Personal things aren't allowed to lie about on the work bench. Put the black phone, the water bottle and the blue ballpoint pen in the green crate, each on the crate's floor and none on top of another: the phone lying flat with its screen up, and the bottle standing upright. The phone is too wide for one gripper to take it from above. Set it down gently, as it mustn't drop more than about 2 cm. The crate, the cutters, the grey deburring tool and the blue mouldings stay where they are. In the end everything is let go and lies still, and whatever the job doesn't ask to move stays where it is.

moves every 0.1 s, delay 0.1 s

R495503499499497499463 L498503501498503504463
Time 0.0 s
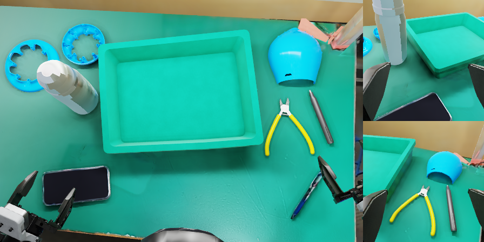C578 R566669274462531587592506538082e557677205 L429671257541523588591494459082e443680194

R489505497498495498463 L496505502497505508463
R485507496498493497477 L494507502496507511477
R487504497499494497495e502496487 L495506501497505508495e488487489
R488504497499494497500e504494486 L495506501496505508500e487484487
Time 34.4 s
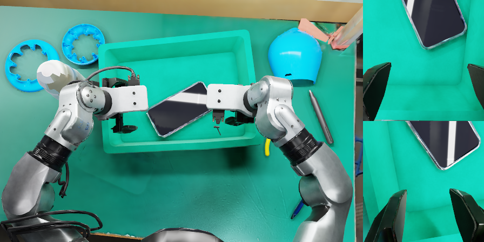C578 R515692295462593500506503600043e553648253 L463690296543590511509508401081e428643248

R517496493501496499500 L496489498506490494500
R517497493501495499500 L496489498506490494500
R519497493502495499500 L494489498506489493500
R518498494501497499500 L496490499505491494500
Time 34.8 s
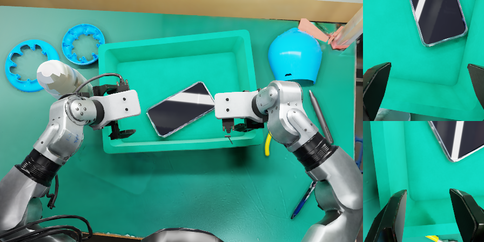C578 R518692292463593497497502600043e557645251 L462689295546587520519512403081e424642243

R518497494501497499500 L495490499505491494500
R519496494502496499500 L495490499506490494500
R520497493502496499500e515488490 L493490498506489494500
R518496495502497500500e512487491 L496489499506491494500
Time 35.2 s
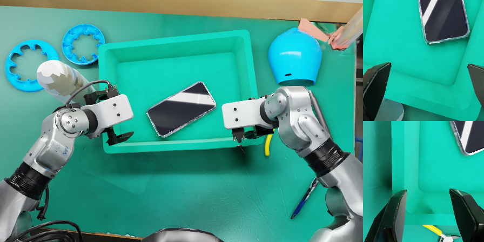C578 R523691287464593493486502599043e562644248 L459688293549582531533516407081e420641237

R517498494501497500500 L496489499506491494500
R517498494501496500500 L495489499507490494500
R519497494502496499500 L494489498507490494500
R518497495501497499500 L496489499506492494500
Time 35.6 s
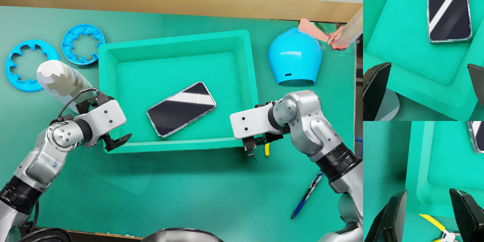C578 R526691283465593489476502597043e565642246 L457686291549576542545519413081e418638231

R518497494501497499500 L496489499506491494500
R519497494502497499500 L495490499506490494500
R521497493502496498500e510487489 L494490498507490493500
R518496495502497499500e508487491 L495491499506492494500
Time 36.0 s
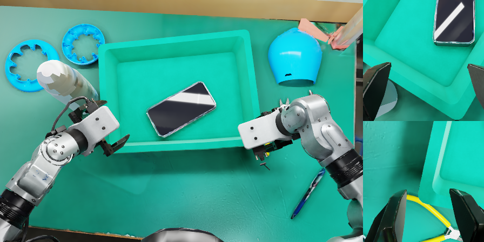C578 R530691279467593486467502594043e568640243 L455684290549570552556521420081e417633226

R518498494501497499500 L494492498505491494500
R517499493501497500500 L494493497505490494500
R519499493502497499500 L492494496505490494500
R519498494502497499500 L493494496505491495500
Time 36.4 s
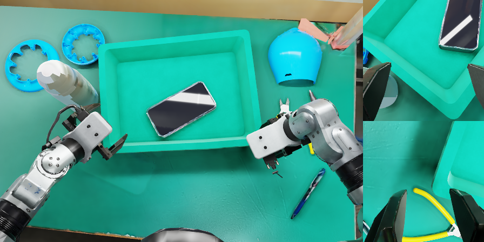C578 R533691276468593483459502591043e569638241 L454682289547564561565522427081e418629223

R519499494502497499500 L493495497505491495500
R520501494502497498500 L492495496505491495500
R521501494502498498500e506490491 L491496496504490495500
R521501494502497498500e505489491 L491496496504490495500
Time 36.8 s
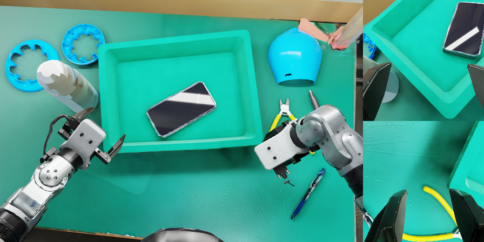C578 R537692271470593480449502586043e571637238 L452680287544556571575521437081e419625220

R521503493502498498500 L491497496504491495500
R520504493502498499500 L490497497504491495500
R521504494502498498500 L489497497504491496500
R521504494502498498500 L489498497504491496500
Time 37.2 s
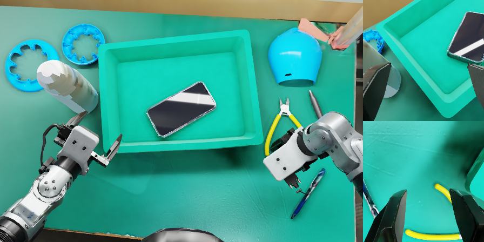C578 R541693267471593478442502582043e572635236 L450679287540549577581519445081e419624219

R519503496502500498500 L490499497503493497500
R519504497502501498500 L490500498502493498500
R520505496502500497500 L489500499502493498500
R522506494502500497500 L488500500503493498500
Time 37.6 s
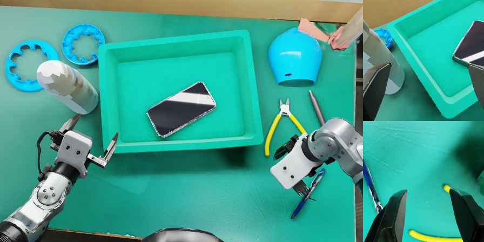C578 R544695263473593475436501577043e573636234 L447678286534543583588517455081e419624219

R523506494502499497500 L488500500503492497500
R522506494502499497500 L488501500503493497500
R522507494502499497500 L488502500503493497500
R522507493502500497500 L486502502503493497500
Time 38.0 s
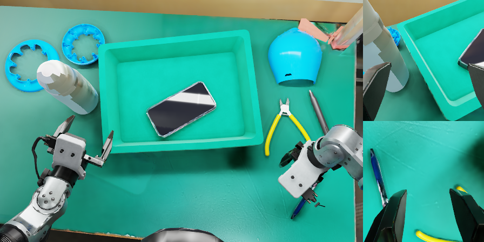C578 R548698260475593474430501571043e574636232 L444677287529538588592513464081e419625219

R522507493502500497500 L486502503503493498500
R522507493502499497500 L485502503503493498500
R522507494502499497500 L486503502503493498500
R520504496502501497500 L489502501502494498500
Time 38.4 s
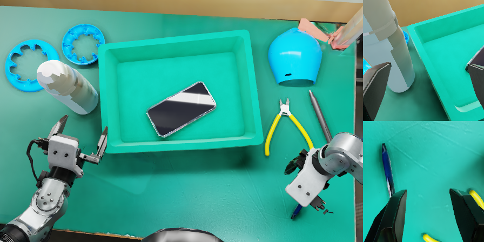C578 R552701256477593473425500566043e575636231 L441677288523532592596510472081e418627220

R519504496502502496500 L488503502501494498500
R518504496502502496500 L487503503501494498500
R519505495502501496500 L486504504502494498500
R519504496501501497500 L486503503502494499500
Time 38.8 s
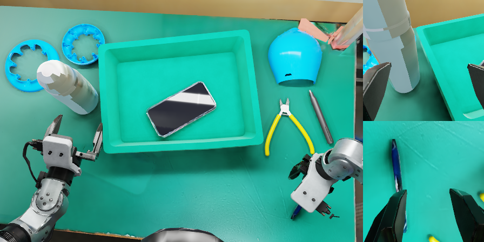C578 R554703254479594473422500562043e575637230 L438678289518529594598507479081e417629221

R519503497501502497500 L487503503502495499500
R518503497501502497500 L488502502501495499500
R516503496501502497500 L489503502501496499500
R515502498502503497500 L491503501500497500500
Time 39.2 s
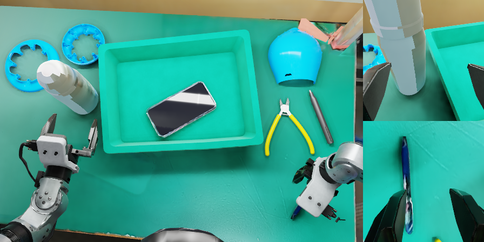C578 R556704252480594472419500559043e575637230 L435678291513525596599504485081e417631222

R514502499502503497500 L492503501500497500500
R515501500502504497500 L492502501501497500500
R515501499501504496500 L492502501501497500500
R515501499501504496500 L491502501501497500500
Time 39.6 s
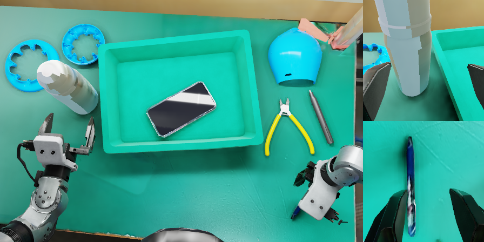C578 R557705251480594472418500558043e575637230 L433678291511524596599503488081e417632222

R515501499501503497500 L491503501500497500500
R515502499502503497500 L492503501500497500500
R515502499502503497500 L492503501500497500500
R514502499502503497500 L492502501501497500500
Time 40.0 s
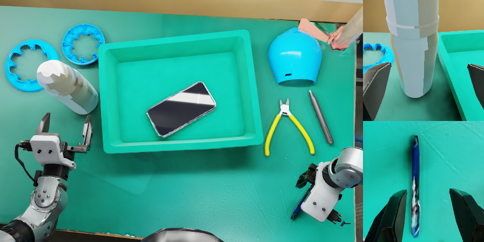C578 R559706250481594471417500556043e575638230 L431678292508522597600501492081e416634222

R514501499501503497500 L492502502501497500500
R514501499501504496500 L492502502501497500500
R514501499501504497500 L492502501
R513501499501504497500 L493501501500498501500
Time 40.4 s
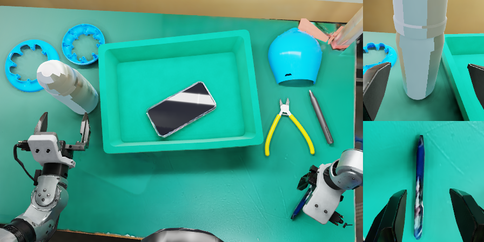C578 R560706249482594471416500554043e575638229 L429679293504520598600499496081e416635223

R513500500502504497500 L495501500
R511499501502504497500 L497502499
R511499501501505497500 L498501499
R512499501501505497500 L498501499
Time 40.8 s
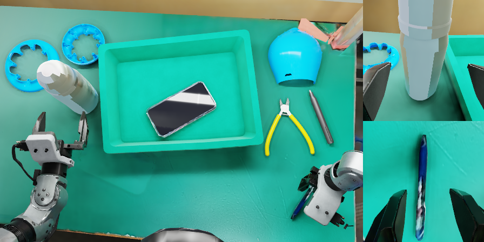C578 R560707249482594471416500554043e575638229 L428679293503520598600499497081e416635223

R512499501501505496500 L498501499
R509499501501503497500 L498501499
R505499501501502498500 L498501499
R503500500
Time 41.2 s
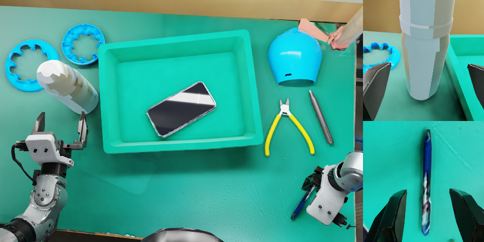C578 R562707249483595473417502556043e576637228 L428679293503521598600499497081e416635223

hold
hold
hold
R500503501 L500501506
R500506501500501500500 L499502512
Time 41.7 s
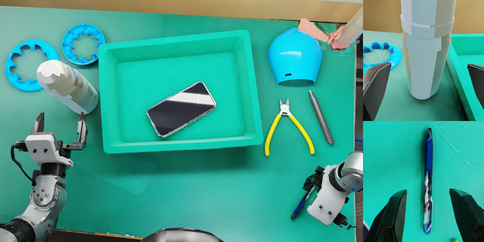C578 R563707249483595473418502557043e576638228 L428679293503521598600500497081e416636223

R500509501 L499503517
R499510501 L499503518
R499508501 L499501514
R499508501 L499501514
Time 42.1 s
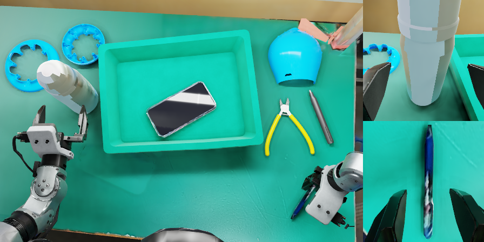C578 R563709249483595473418502558043e575639229 L427681298503521598600501497081e416638224

R499508501500501500500 L500501516
R499509501 L500501518
R500508501 L499501518
R499508501 L500501518
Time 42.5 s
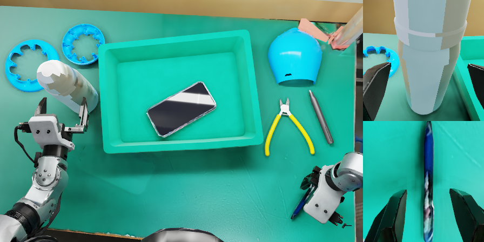C578 R563712250483595473419502558043e575641230 L427682303503522598600501496081e417641227

R499508500 L501501518
R499508500 L500500517
R500506500 L500499516
R499505500 L500498515
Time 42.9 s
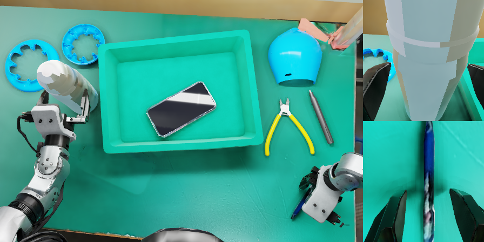C578 R563714250483595474419502558043e575642230 L427683308503522597600501496081e417644229

R499503500 L501497511
R499502500 L501497507
L501496504
R498501500 L502495504
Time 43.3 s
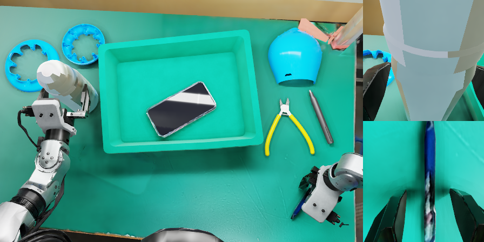C578 R563715250483595474419502559043e575643230 L427684310503523597600501497081e418645230

R498501500500500501463 L502495504502500498477
R499501500500500501463 L502495503502500498477
R499501500500500500478 L501495503502500498482
L502496502502500499483
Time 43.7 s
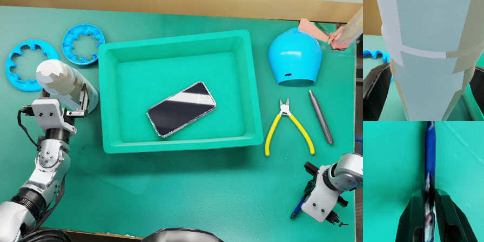C578 R563715250483595474419502559010e574643231 L427684311503522597600500497075e418645231

L502496502502500499483
L501496501
R500495500 L501491501
R500490499 L500485501
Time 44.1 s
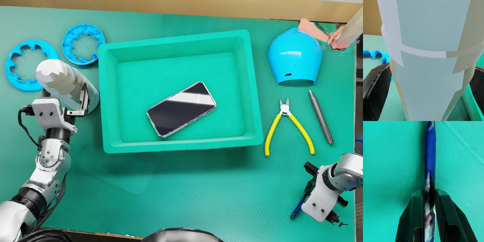C578 R563715250484595474419502559010e575643230 L427684311503522598600500497075e418645231

R500485499 L499481501
R498485501 L498483500
R497485502 L500485500
R497484502 L501484500
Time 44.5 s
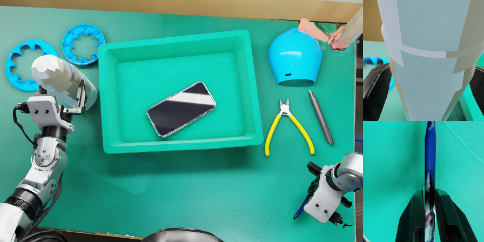C578 R564711250485595474419503559010e575640229 L427678311504521598600500496075e417642229

R497482503 L501482500
R497482503 L500482500
R496482502 L500482500
R496482502 L501482500
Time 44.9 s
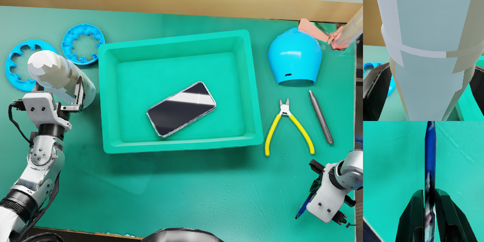C578 R563706250485595474419503559010e576637229 L428673311504521598600500496075e417638228

R497482502 L501482500
R497487502 L500487500
R497487502 L500487500
R497486503 L500485500
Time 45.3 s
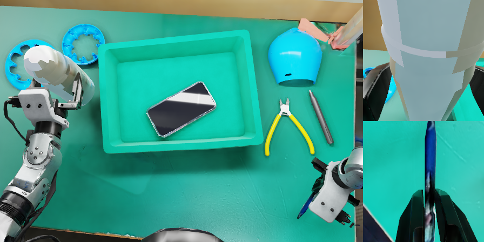C578 R563701251485595473419504559010e576634228 L429667311504521598600499496075e417635227

R497483504 L500481500
R497484503 L501481500
R497484503 L500482500
R497485503 L500485500
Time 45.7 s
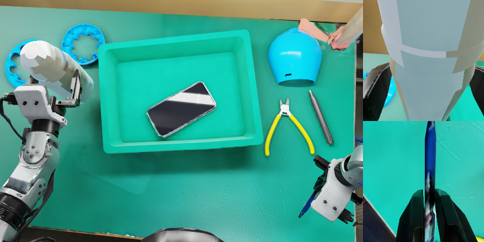C578 R563696252485595473419504559010e576633227 L430661311504521598600499496075e417632225

R497490502 L499491500
R498495501 L499495500
R498497501 L498497500
R499497502 L497496500
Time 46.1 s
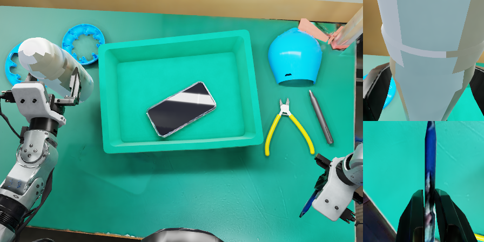C578 R562694252485595473419503559010e576632227 L431660311505521598600499496075e417631225

R499497502 L497497500
R499497501 L497497500
R499498501 L499497500
L499498500
